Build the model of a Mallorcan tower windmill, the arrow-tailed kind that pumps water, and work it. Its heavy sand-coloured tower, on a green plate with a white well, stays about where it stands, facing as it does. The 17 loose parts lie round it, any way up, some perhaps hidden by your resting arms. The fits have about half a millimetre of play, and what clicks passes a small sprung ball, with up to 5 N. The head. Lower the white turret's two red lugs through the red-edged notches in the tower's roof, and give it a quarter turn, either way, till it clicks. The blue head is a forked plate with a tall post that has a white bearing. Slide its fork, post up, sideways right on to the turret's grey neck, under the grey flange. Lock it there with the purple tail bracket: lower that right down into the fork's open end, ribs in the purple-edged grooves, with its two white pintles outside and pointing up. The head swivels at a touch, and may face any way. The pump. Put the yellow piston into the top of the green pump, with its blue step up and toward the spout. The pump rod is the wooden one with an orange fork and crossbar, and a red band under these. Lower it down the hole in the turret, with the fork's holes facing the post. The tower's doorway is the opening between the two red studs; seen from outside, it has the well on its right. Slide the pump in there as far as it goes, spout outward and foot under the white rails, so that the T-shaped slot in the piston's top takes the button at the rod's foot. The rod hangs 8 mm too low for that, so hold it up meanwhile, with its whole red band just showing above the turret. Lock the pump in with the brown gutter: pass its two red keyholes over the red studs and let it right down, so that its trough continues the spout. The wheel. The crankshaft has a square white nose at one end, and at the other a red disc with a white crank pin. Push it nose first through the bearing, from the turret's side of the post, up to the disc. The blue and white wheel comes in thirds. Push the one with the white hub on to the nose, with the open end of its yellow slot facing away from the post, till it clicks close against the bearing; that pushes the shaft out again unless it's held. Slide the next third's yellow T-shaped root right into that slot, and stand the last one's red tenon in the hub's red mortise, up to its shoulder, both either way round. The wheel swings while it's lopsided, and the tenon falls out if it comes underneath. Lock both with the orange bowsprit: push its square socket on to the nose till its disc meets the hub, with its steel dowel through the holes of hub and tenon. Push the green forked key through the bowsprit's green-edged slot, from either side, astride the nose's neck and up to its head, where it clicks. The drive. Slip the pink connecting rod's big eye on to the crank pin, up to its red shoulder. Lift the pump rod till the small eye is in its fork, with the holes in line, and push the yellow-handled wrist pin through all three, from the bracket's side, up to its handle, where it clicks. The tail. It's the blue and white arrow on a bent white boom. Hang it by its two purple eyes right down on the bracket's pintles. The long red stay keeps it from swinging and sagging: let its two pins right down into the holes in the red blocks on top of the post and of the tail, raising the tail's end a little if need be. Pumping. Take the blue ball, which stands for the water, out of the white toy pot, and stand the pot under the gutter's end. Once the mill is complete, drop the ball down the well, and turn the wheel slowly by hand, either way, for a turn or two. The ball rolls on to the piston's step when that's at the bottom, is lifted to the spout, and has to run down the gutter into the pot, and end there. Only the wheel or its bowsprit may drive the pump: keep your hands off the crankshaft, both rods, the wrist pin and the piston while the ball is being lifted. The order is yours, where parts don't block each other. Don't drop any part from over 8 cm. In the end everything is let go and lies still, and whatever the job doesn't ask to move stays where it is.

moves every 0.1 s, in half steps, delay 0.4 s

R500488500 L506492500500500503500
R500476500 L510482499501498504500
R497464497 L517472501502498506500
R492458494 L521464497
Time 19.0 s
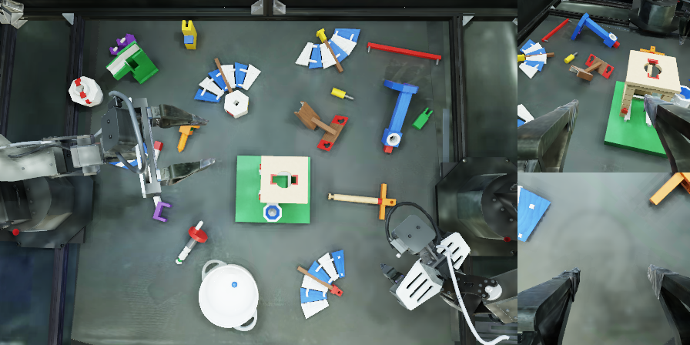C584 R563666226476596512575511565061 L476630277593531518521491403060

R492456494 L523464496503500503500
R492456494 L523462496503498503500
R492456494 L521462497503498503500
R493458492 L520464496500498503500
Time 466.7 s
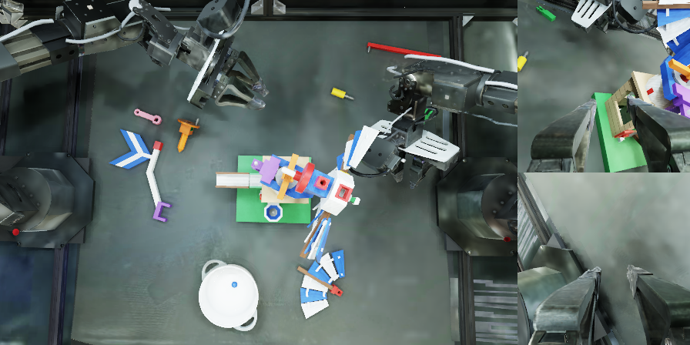C584 R569660260522570433440564547023 L499633296585536462482451415027

R514506498526458499500
R511506501527460500500
R507502502527460503500
R503502503525460505500
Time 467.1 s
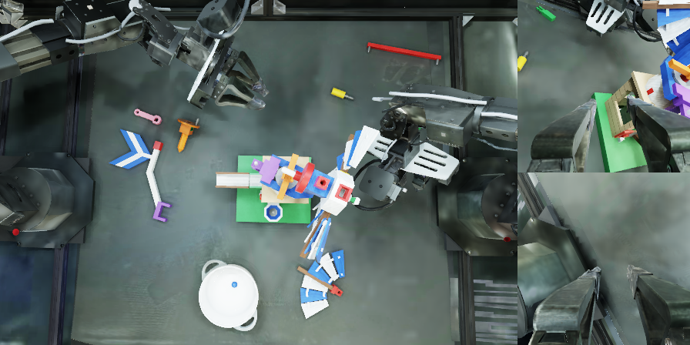C584 R572661259538579452432559543023 L499633296585536462482451415027

R498500504525458505500
R494498505527458506500
R490496504525458507500
R487496503525460510500
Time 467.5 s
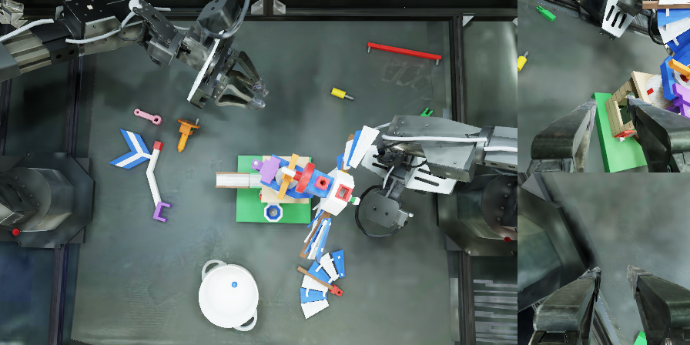C584 R572661260546586475422552535023 L499633296585536462482451415027

R483496502522458510500
R479496500519458510500
R486498499512470508500
R487498498508474506500
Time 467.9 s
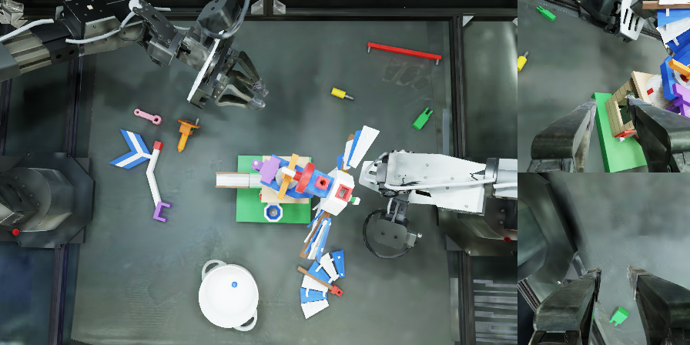C584 R570661261545590500413543524023 L499633296585536462482451415027

R487500501507474505500
R485500498508470503500
R487500498505476503500
R487500498504478502500
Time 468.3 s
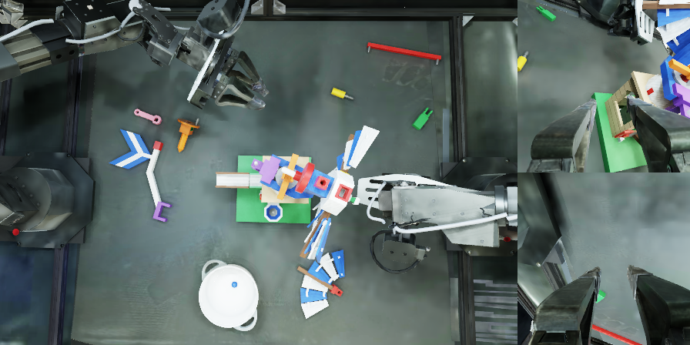C584 R567660261539591515408537511023 L499633296585536462482451415027

R487502498503478500500
R486502496503478500500
R486502496503478500500
R486502496503480500500
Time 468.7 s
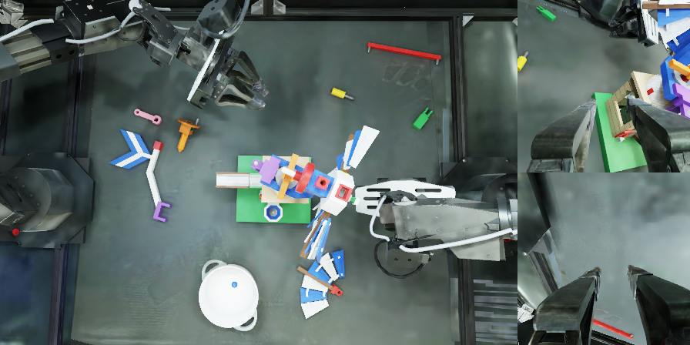C584 R565659261534591523406534501023 L499633296585536462482451415027

R485502498503482500500
R489502496501486502500
R489502496501486502500
R489502496502486499500
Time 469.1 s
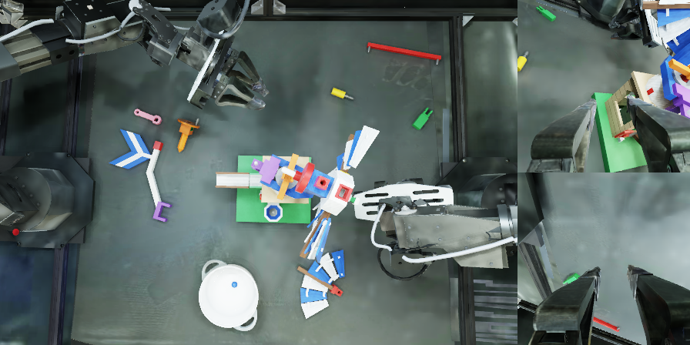C584 R563659261531591528406534492023 L499633296585536462482451415027

R489502496502486499500
R489502496502486499500
R489502496503484500500
R489504496503484500500
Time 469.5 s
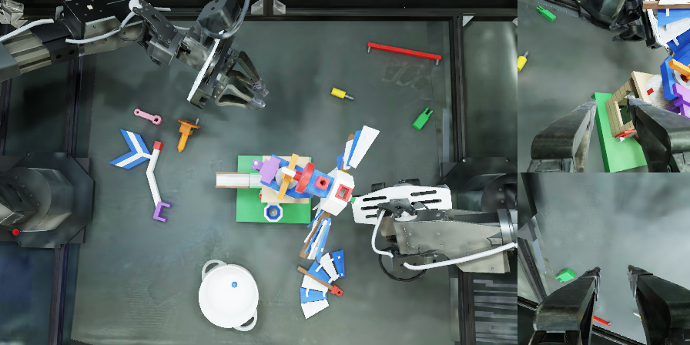C584 R561659261528591531406533488023 L499633296585536462482451415027

R489504496502484499500
R489504496502484499500
R489502496502486499500
R488502495502484499500
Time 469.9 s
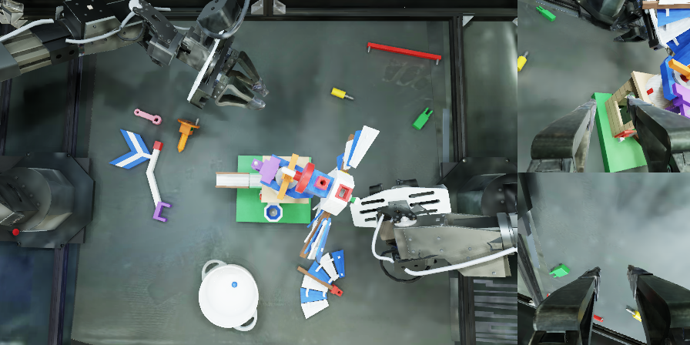C584 R560659261526591533407532483023 L499633296585536462482451415027

R488502495502488499500
R492504497502492499500
R493504498502494499500
R495504497500494500500
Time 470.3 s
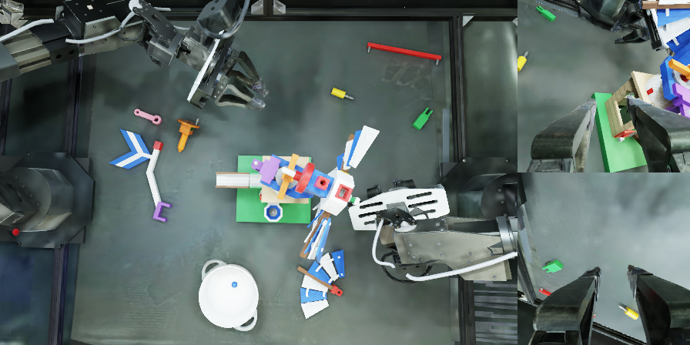C584 R559659260524591535408532478023 L499633296585536462482451415027

R496504498500494500500
R497504497502494499500
hold
hold
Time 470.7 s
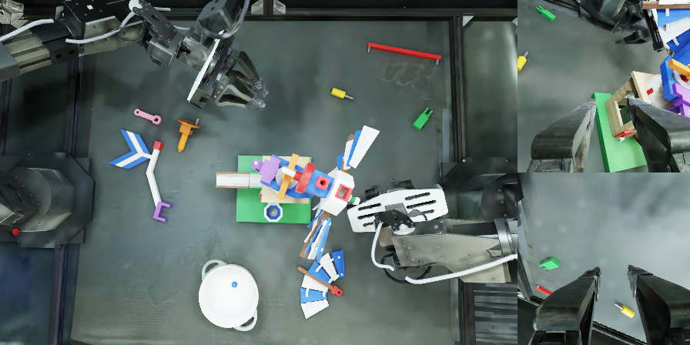C584 R558659260523590536408533477023 L499633296585536462482451415027

hold
hold
hold
hold
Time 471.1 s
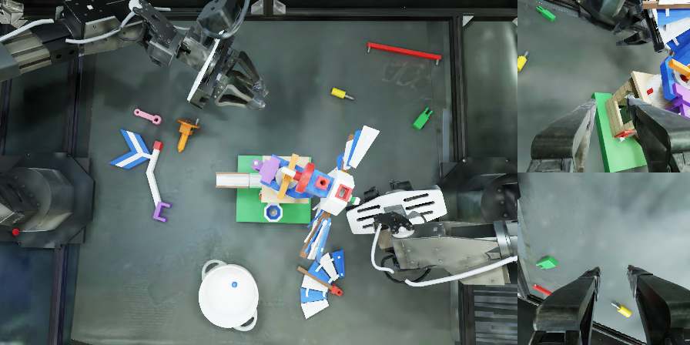C584 R558659260522590537409533475023 L499633296585536462482451415027

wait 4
R489498496501488502500
R476498494504478502500
R471498491505472503500
R467496486504474505500
R464496483501476504500
R464496483501478504500
R466496482500478506500
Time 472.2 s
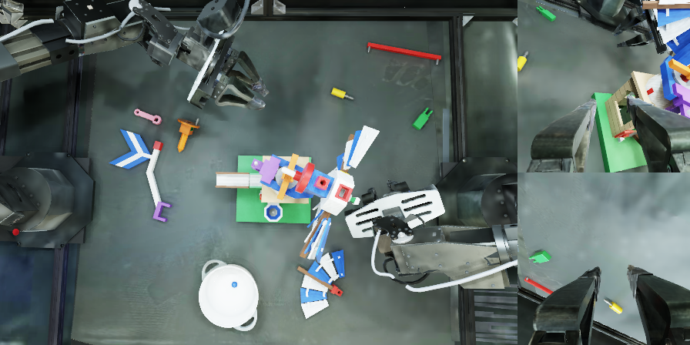C584 R555659259519589541412534466023 L499633296585536462482451415027

R470498478497484505500
R474500473491492505500
R475502471490496506500
R477502470488498505500
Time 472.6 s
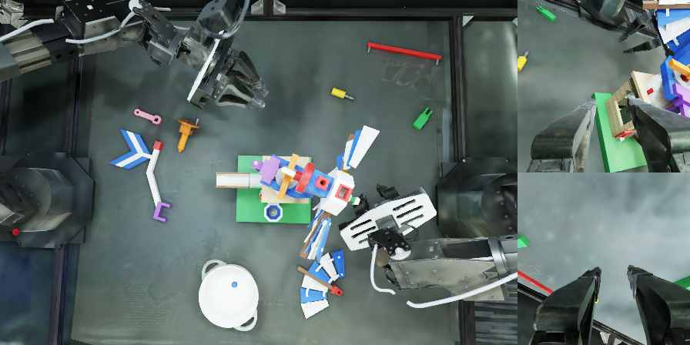C584 R550659257511589543417533454023 L499633296585536462482451415027

R478502469487498506500
R477502467487498506500
R478502469490498506500
R481500466487500506500
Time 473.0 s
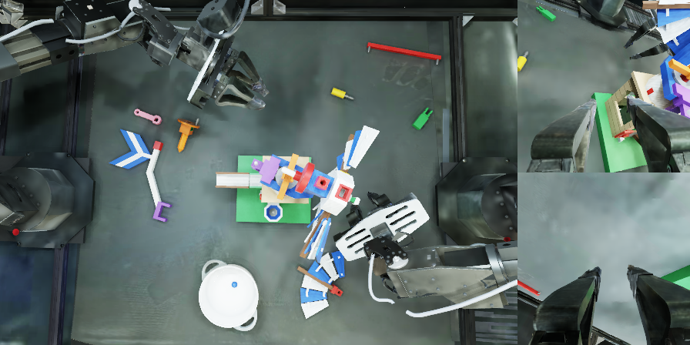C584 R546660252507592540419528449023 L499633296585536462482451415027

R485500465486504505500
R485500465484508506500
R484500463484508506500
R484500463483510504500
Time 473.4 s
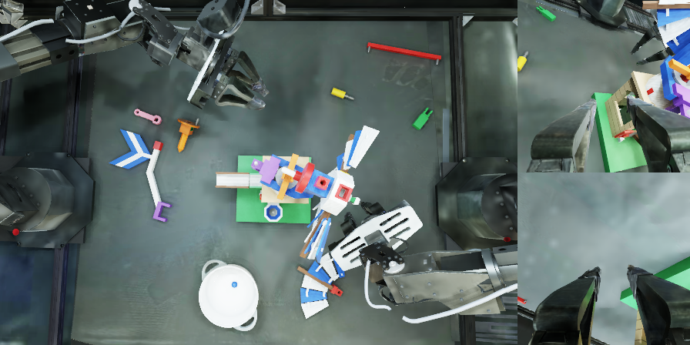C584 R544660247504594533419523446023 L499633296585536462482451415027

R485500468486508505500
R485498468487512503500
R487498466486516505500
R486496462486518505500
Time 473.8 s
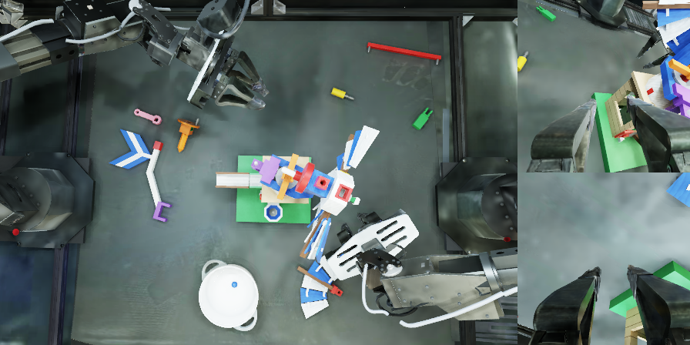C584 R542661241504597525417517447023 L499633296585536462482451415027

R488496462486518505500
R489496472488514505500
R488496471488522505500
R485494468487534503500
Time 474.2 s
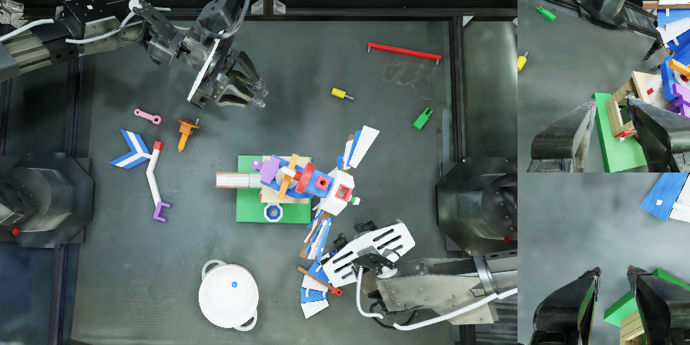C584 R540662236504598517413512453023 L499633296585536462482451415027

R486494472490528504500
R487492476491532505500
R487490479493540504500
R487492479493546504500
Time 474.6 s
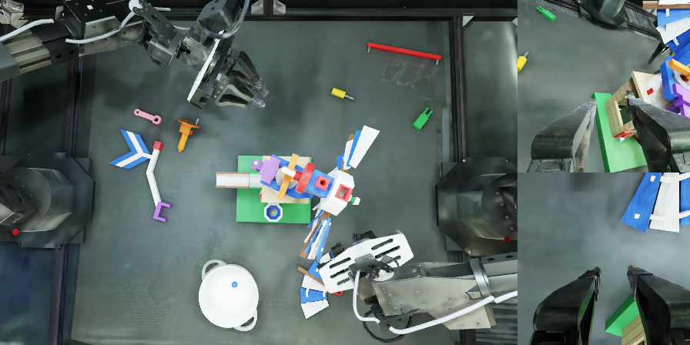C584 R540662232505599511408509461023 L499633296585536462482451415027

R487492482494546502500
R487490485495546504500
R488490486497546503500
R485490486497546503500
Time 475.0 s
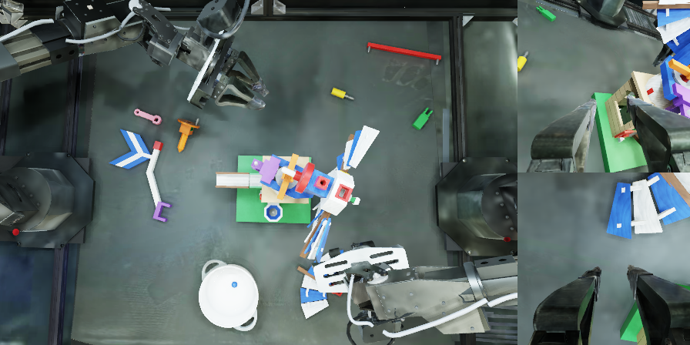C584 R538661228505600506401506485023 L499633296585536462482451415027

R487490485496546501500
R487490485496546501500
R488490486497548503500
R487490488498548501500
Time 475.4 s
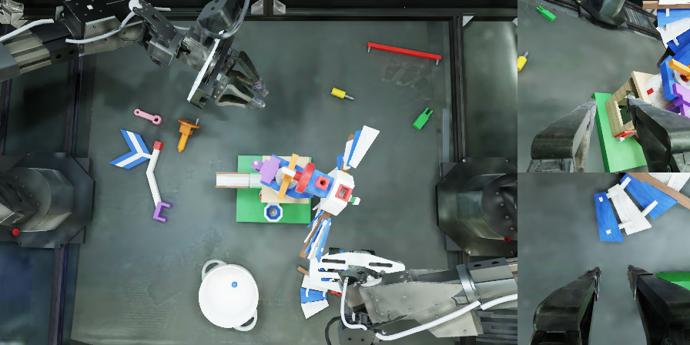C584 R537661226506600504401506513023 L499633296585536462482451415027

R487490488498546501500
R485488486497546503500
R484488488497546503500
R484488488497548503500
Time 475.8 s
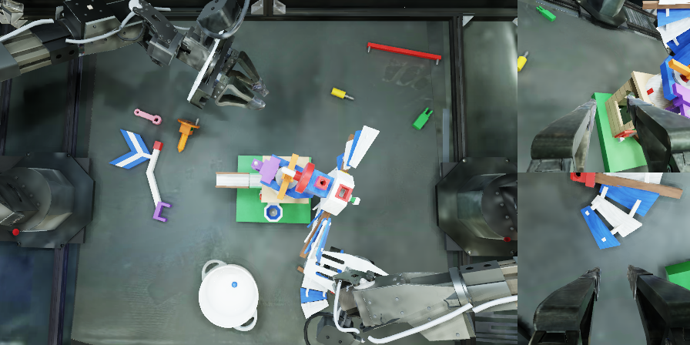C584 R535661224507600503409506541023 L499633296585536462482451415027

R481490487497548503500
R480490489500548503500
R478490490500548503500
R479490491498548504500
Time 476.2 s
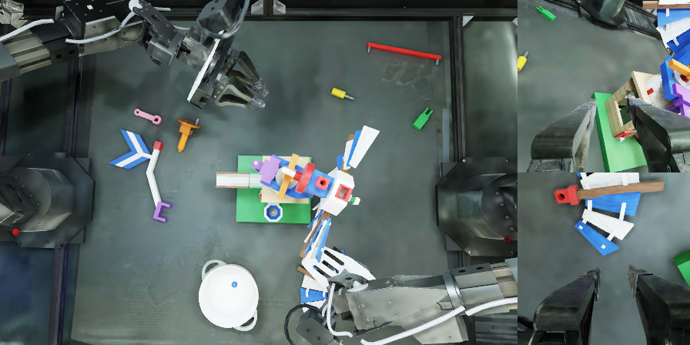C584 R534660223508600501421506561023 L499633296585536462482451415027

R478490490498546504500
R478492490498548504500
R477492491501548504500
R477492491500548506500
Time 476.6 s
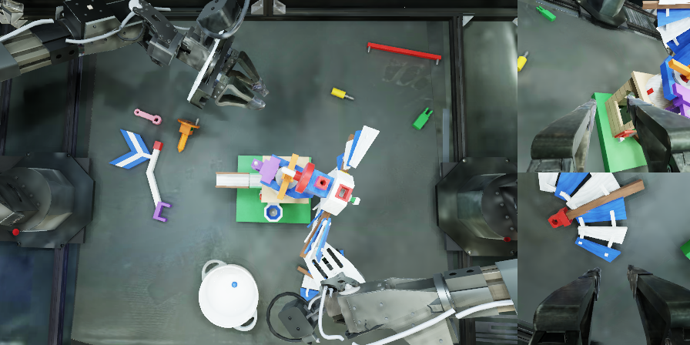C584 R532660221509600500442505581023 L499633296585536462482451415027

R477492491500546506500
R477492491500546506500
R474492491500546506500
R472490490500548506500
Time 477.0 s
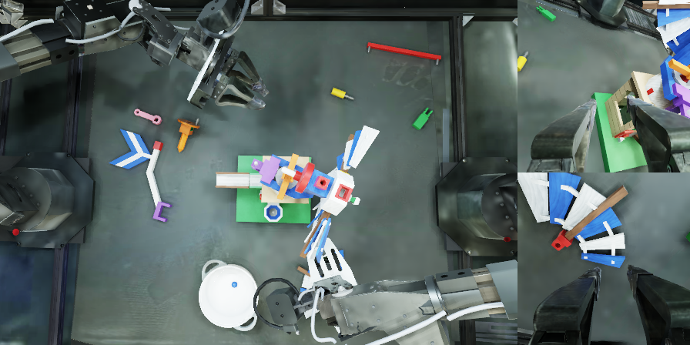C584 R530660219508600500471503596023 L499633296585536462482451415027

R472490490500548506500
R475492490500546506500
R477492491500544506500
R478490493500530506500
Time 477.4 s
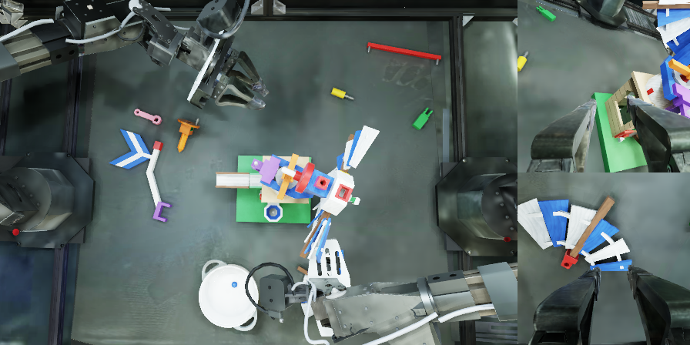C584 R528661218507600499495501600023 L499633296585536462482451415027

R478490493498526507500
R479492494498524507500
R478492496498526507500
R478490496500522506500
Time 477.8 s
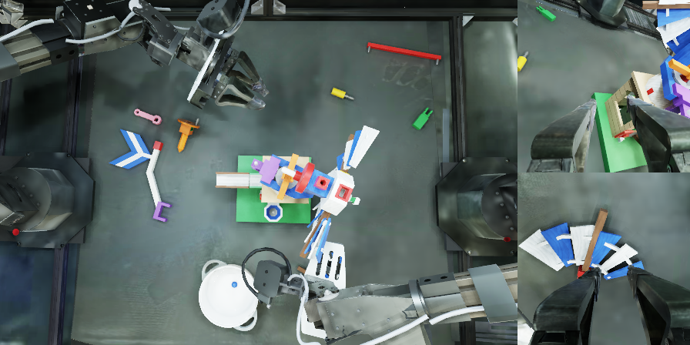C584 R525661217506600499524499597023 L499633296585536462482451415027

R479492497500518506500
R480490499499514508500
R482492500499512508500
R482494500499510508500
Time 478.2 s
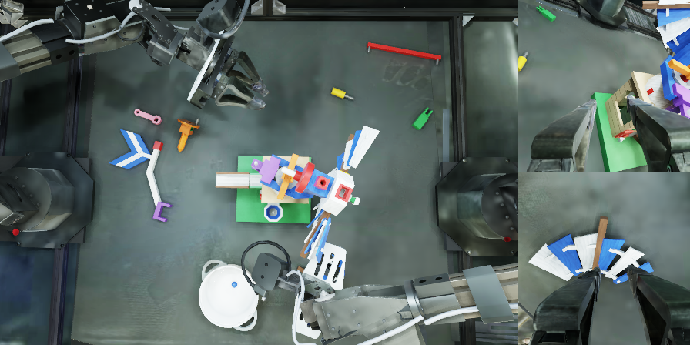C584 R523662216505600499537499593023 L499633296585536462482451415027

R482494500501510507500
R482494500499510508500
R480490499499510508500
R480490499499510508500
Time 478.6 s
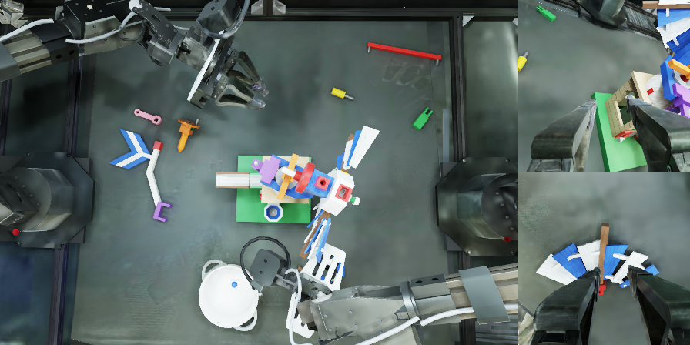C584 R522662216504600500542499591023 L499633296585536462482451415027

R480492499499510508500
R482492497499510508500
R482492497499510508500
R485490498501506507500
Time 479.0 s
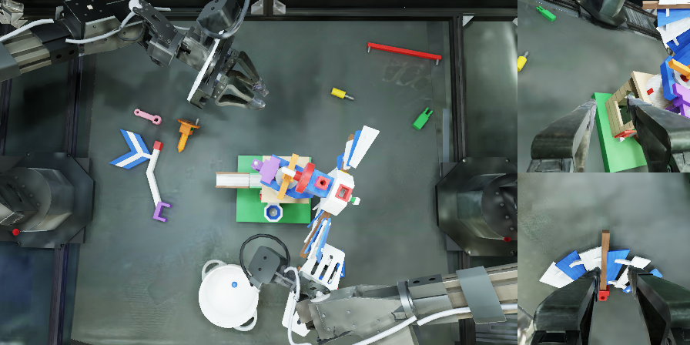C584 R521663217502600500547499588023 L499633296585536462482451415027

R487490498500504506500
R488488495498502507500
R489486496498502507500
R489488496498502504500
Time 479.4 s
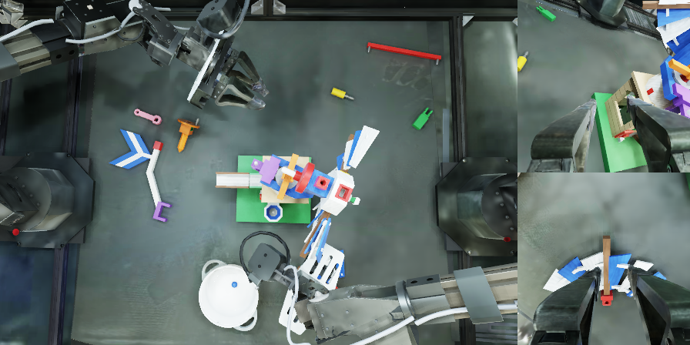C584 R520664217501600501550499587023 L499633296585536462482451415027

R490488498
R494490500
R497494500
R498494501
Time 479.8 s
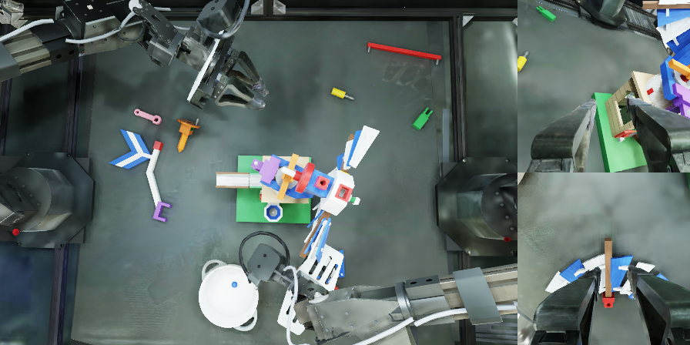C584 R519664216499600501551499586023 L499633296585536462482451415027

R499494498
R498494501
R499494498
hold
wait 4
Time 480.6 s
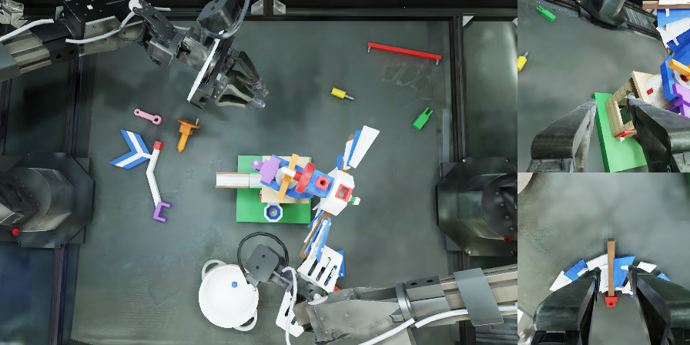C584 R518663216499600501551500586023 L499633296585536462482451415027

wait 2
R498512501
R498520501
R501528502
R505534503
R507540505502502496500
R508540503
R510538505
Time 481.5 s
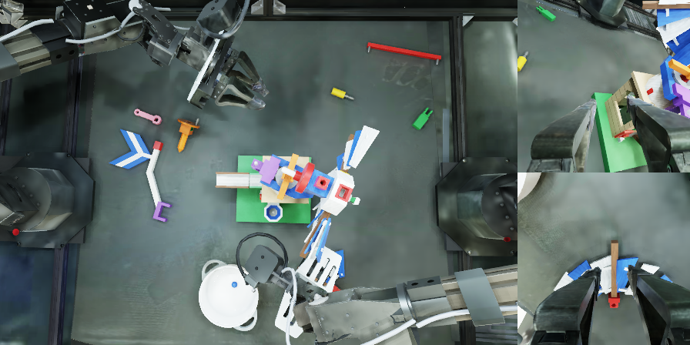C584 R517662216497600500551502586023 L499633296585536462482451415027

R511536506
R511536506
R511536506
R511534506
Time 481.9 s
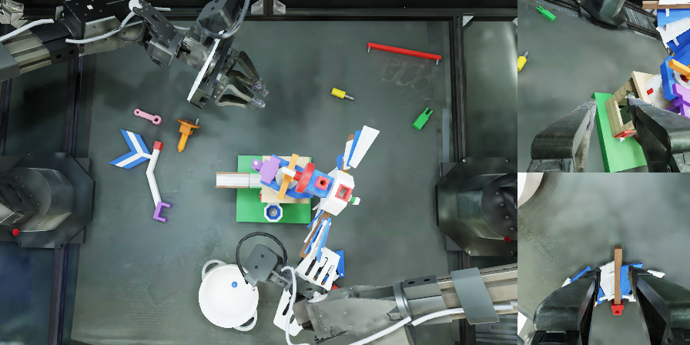C584 R516665215495600500552503586023 L499633296585536462482451415027

R511534506502500493500
R511534506502500493500
R511532506
R511530506
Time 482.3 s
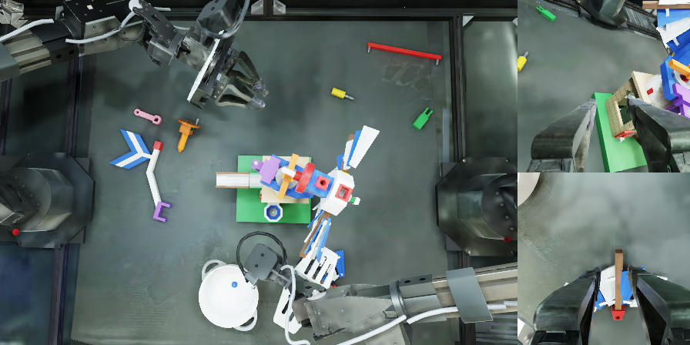C584 R516668215495600499552503586023 L499633296585536462482451415027

R512532508
R512532508
R512532508
R512530508
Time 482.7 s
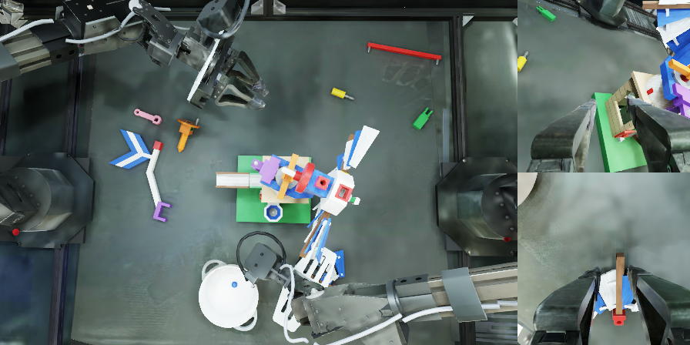C584 R516669215495600499552503586023 L499633296585536462482451415027

R511530506
R512530508
R511530506
R512528508
